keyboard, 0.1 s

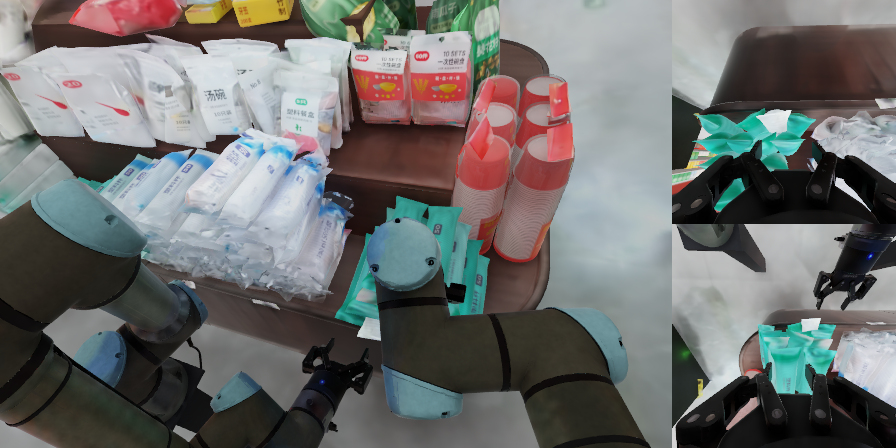R 56 607 322, 12 93 35, -94 0 33, 56. L -106 831 314, 32 48 82, -93 0 37, 79. Camera 952, -13 77 63, 99 16 0

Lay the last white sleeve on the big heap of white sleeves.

R> x1 L> d1 f2
